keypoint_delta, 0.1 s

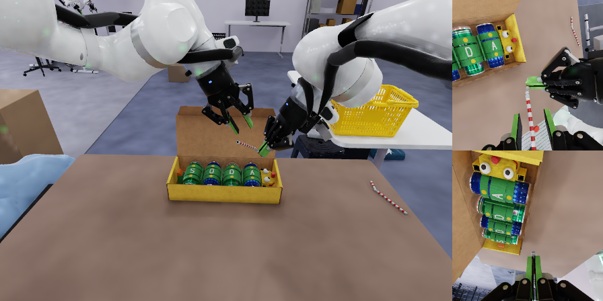R 110 378 592, -50 86 1, 21 14 -97, 5. L 46 294 579, 51 86 -1, 85 -51 -10, 37. Camera 595, 1 54 84, 100 -1 0

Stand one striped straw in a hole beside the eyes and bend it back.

R491484500500500495498499505 L500500500496502500504498500
